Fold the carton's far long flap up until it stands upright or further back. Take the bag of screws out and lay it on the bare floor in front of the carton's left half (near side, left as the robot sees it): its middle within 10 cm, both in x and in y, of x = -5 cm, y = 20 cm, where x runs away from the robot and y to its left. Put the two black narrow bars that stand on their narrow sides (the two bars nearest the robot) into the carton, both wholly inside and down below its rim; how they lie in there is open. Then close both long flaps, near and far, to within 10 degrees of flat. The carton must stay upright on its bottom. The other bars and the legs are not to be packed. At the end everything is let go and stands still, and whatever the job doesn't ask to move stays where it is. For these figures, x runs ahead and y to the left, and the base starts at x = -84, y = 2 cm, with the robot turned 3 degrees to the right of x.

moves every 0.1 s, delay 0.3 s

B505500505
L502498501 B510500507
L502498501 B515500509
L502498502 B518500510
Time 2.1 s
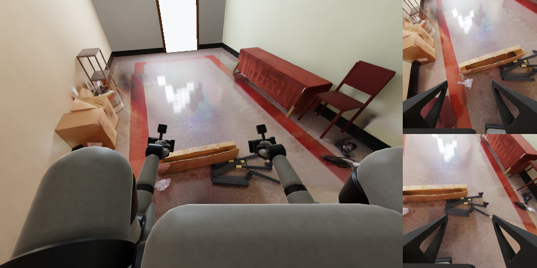C545 R581655381512564576598479502089e571603264 L443655382489565575598518498089e452603265

L502498502 B519500511
L502499501 B519501511
L502499501 B519501511
L502499501 B519501511
B519501510
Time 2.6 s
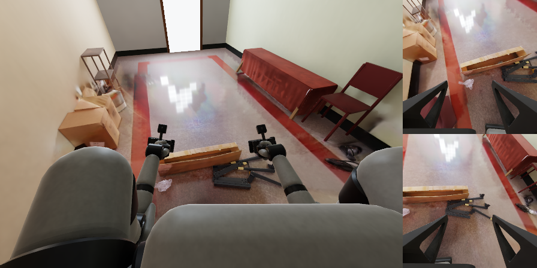C546 R585656388511564576598479504089e578604270 L447656387488565575598518500089e459604270

B520501510
B520501510
B520501511
B519502511
B519502511
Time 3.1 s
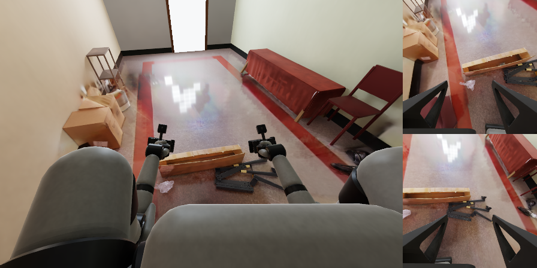C545 R585656388510564576598479505089e579604269 L448656385487565575598518501089e460604268

B519502511
B519501510
B519501510
B519501510
B520502511
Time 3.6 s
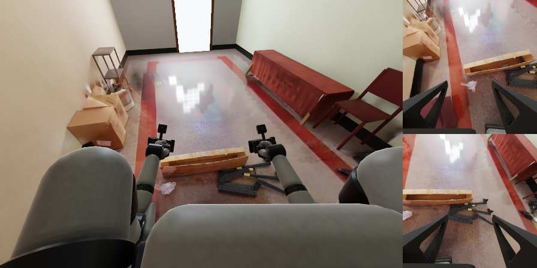C545 R584658392510564576598479505089e578606273 L447658390487565575598518501089e459606272

B520502511
B520502511
B520502511
B519501511
B519501510
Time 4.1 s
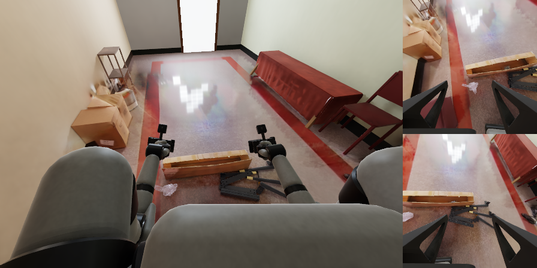C545 R587655386511564576598479503089e579603267 L450655386489565575598518499089e460603268

B519501510
B519501510
B520502511
B520502511
B520502511
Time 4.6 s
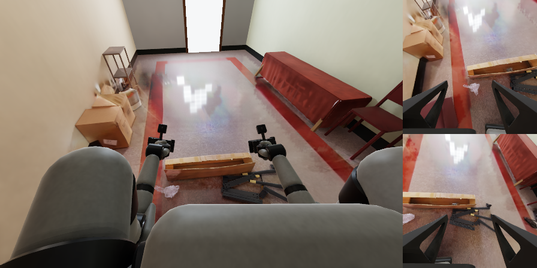C546 R581656387511564576598479504089e573604269 L443656386488565575598518500089e454604268

B520501511
B519501510
B519501510
B519501511
B519502511
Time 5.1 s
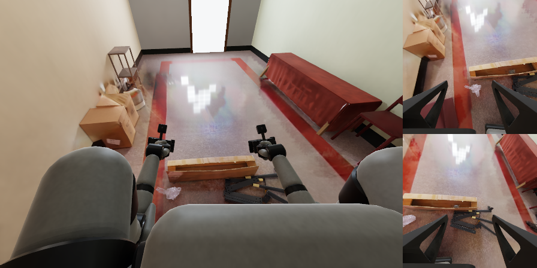C545 R581654387512564576598479503089e573603268 L444655387489565575598518499089e454603269

B520502511
B520502510
B520501511
B520501511
B519501511
